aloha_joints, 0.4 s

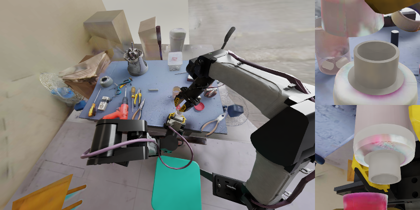R joints 33 124 111 -83 -38 73, 280 -9 151, -41 48 -78, -69 -72 -8, 24. L joints -71 125 36 80 -61 -8, 262 -11 78, 98 -17 -8, -17 -99 -1, 40. Camera 60 -2 568, 45 21 -87, 23 -97 -12
[-1.237, 2.186, 0.632, 1.393, -1.066, -0.133, 0.43, 0.572, 2.171, 1.943, -1.457, -0.670, 1.269, 0.25]

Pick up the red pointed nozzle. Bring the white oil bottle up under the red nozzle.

[-1.240, 2.186, 0.632, 1.404, -1.065, -0.136, 0.29, 0.572, 2.179, 1.933, -1.511, -0.690, 1.279, 0.12]
